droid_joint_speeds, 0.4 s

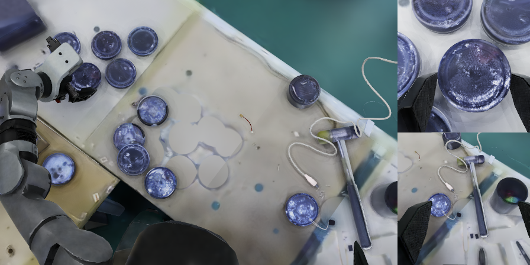R joints 25 -40 -72 -45 31 70 69, 165 -281 189, 76 31 -57, 36 -93 -3, 82. L joints -39 59 -21 54 -22 13 -60, 323 321 21, 50 -35 -79, -53 -84 4, 64. Camera 91 1 973, 20 6 -98, 30 -95 0

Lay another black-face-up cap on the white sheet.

[0.00, 0.00, 0.00, 0.00, 0.00, 0.00, 0.00, 0.00, 0.04, 0.02, 0.00, -0.09, -0.03, 0.06, 0.03, 0.51]
